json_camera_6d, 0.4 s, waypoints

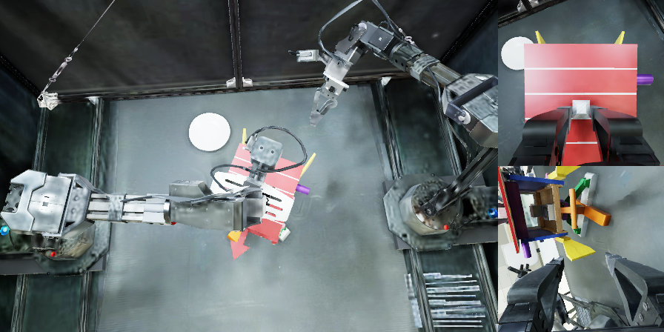R 156 -112 857, -49 80 34, 22 -26 94, 51. L 17 51 747, 18 -11 98, 93 34 -13, 20. Camera 981, -1 -32 -95
{"right": {"position": [0.156, -0.112, 0.857], "rotation": [-0.843, -0.536, 0.045, 0.217, -0.262, 0.940], "gripper": 0.051}, "left": {"position": [0.017, 0.051, 0.747], "rotation": [0.316, -0.934, -0.168, 0.931, 0.339, -0.134], "gripper": 0.020}}

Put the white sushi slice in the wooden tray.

{"right": {"position": [0.154, -0.116, 0.852], "rotation": [-0.840, -0.542, 0.019, 0.199, -0.276, 0.940], "gripper": 0.052}, "left": {"position": [0.017, 0.052, 0.748], "rotation": [0.203, -0.960, -0.193, 0.969, 0.225, -0.099], "gripper": 0.000}}
